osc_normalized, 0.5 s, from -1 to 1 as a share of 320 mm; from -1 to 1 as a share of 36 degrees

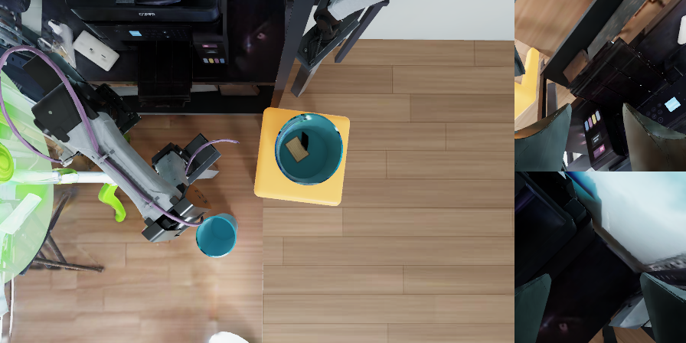R 271 -253 853, 83 1 -56, 1 -100 1, 87. L 153 288 760, 25 11 -96, 97 -1 25, 51. Camera -178 173 1404, 1 -2 -100, -69 -72 1

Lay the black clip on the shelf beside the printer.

[0.000, 0.000, 0.000, 0.000, 0.000, 0.000, -1.00, -0.074, -0.212, -0.038, 0.046, -0.020, -0.706, -0.16]
